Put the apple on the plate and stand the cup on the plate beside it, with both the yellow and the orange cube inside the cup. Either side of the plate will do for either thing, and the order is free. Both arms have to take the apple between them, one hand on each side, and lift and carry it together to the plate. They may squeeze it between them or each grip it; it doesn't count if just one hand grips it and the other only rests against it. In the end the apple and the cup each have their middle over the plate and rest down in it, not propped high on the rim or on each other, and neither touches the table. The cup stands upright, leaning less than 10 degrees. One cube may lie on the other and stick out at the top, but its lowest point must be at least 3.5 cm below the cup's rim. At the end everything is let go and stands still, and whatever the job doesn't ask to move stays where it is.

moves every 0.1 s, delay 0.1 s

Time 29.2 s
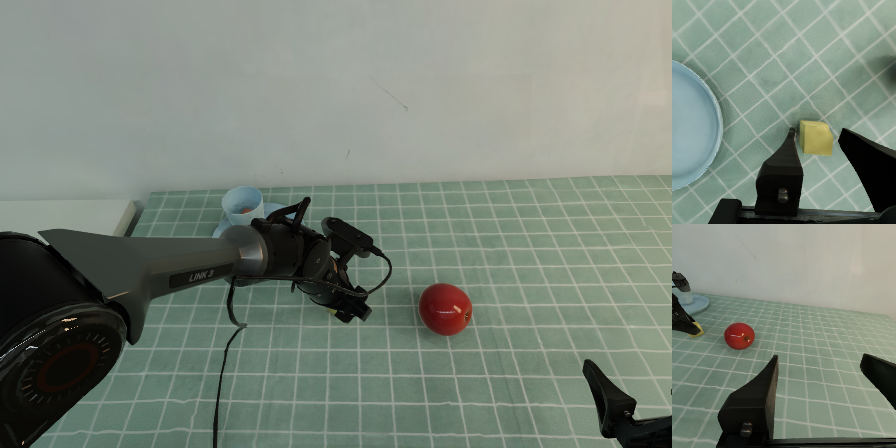C548 R577607295498536593599491506100 L496636331521595524576499435054

L501502500500500501491
L501502501501500501491
L500502501501500501491
L500501501500500500491
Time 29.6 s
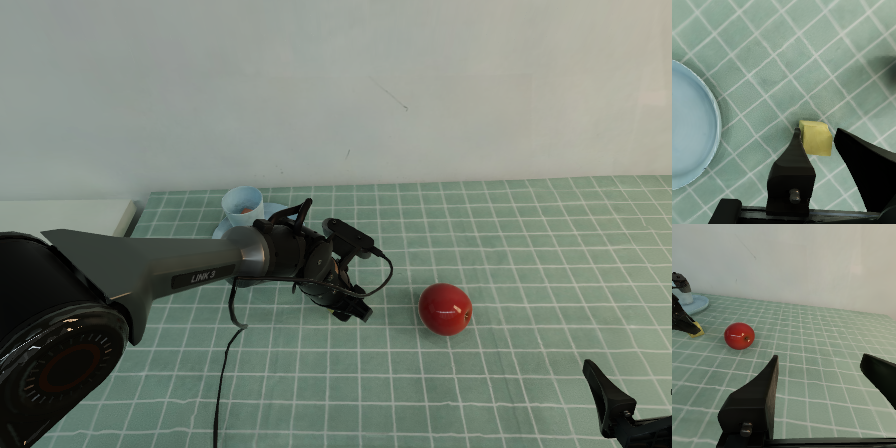C548 R577607295498536593599491506100 L496636331521595524577499436041

L500501501500500500491
L500501500500500500491
L500500501500500500491
L500500501500500500491
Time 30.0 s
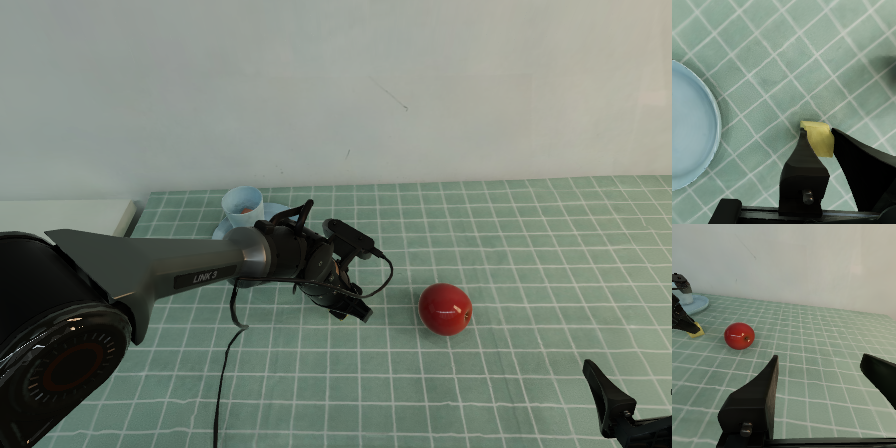C548 R577607295498536593599491506100 L496637331521595524577500436030

L500500500500500500495
L500499501500500500495
L500499501500500500495
R498502500495502507495 L499484502500500500505
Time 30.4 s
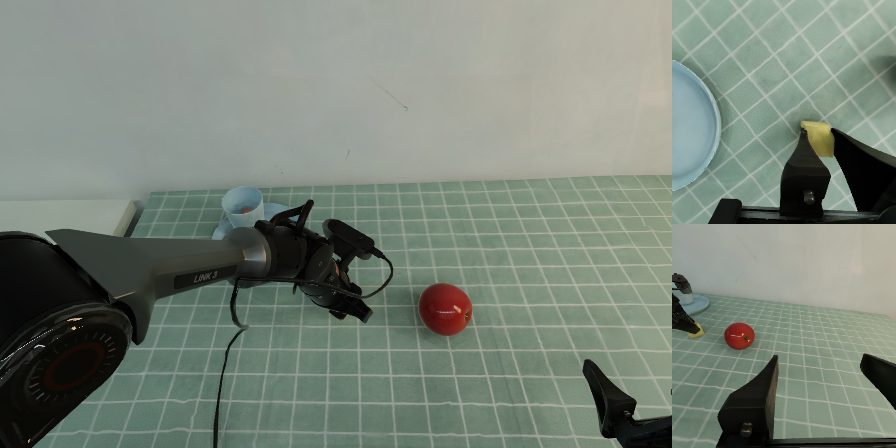C548 R577607295498536593599491506100 L496637331521595524577500436029

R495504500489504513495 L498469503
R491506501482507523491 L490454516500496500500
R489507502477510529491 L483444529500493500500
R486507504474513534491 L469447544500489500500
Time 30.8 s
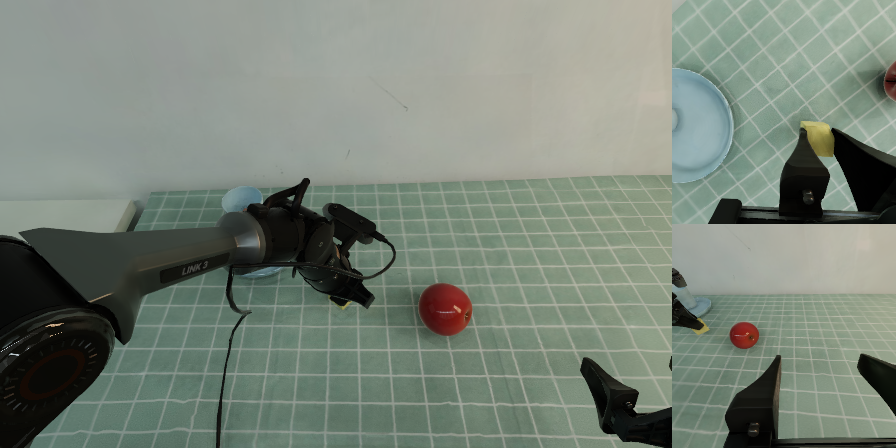C548 R575609295496547588600507501091 L496628335521595525578500437029

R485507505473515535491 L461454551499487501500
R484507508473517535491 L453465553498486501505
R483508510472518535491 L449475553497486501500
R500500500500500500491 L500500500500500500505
